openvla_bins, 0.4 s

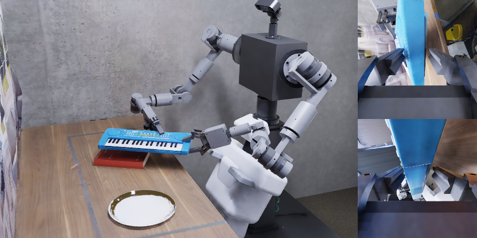R -81 92 1986, 43 61 -67, 4 72 69, 58. L 41 123 1909, -87 28 40, 41 87 29, 51. Camera 878, 0 -94 -34

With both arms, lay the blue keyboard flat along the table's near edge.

151 120 109 127 173 145 159 133 127 89 127 172 144 138
